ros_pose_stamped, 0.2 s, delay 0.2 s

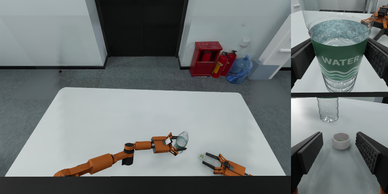R 329 -360 25, 55 80 -26, 82 -57 0, 51. L 395 -221 90, 17 -94 -29, -98 -18 0, 62. Base. Camera 56 0 889, 66 0 -75, 0 -100 0
right_pose: {position: {x: 0.3286, y: -0.3599, z: 0.0246}, orientation: {x: -0.704, y: -0.367, z: -0.538, w: 0.284}}
right_gripper: {position: 0.0511}
left_pose: {position: {x: 0.3954, y: -0.2206, z: 0.0903}, orientation: {x: 0.617, y: -0.513, z: 0.458, w: 0.382}}
left_gripper: {position: 0.0619}
base: {forward: 0.0000, left: 0.0000, turn_left: 0.000}

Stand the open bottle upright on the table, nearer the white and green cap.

right_pose: {position: {x: 0.3284, y: -0.3600, z: 0.0246}, orientation: {x: -0.704, y: -0.367, z: -0.538, w: 0.284}}
right_gripper: {position: 0.0529}
left_pose: {position: {x: 0.3953, y: -0.2202, z: 0.0885}, orientation: {x: 0.619, y: -0.510, z: 0.456, w: 0.385}}
left_gripper: {position: 0.0726}
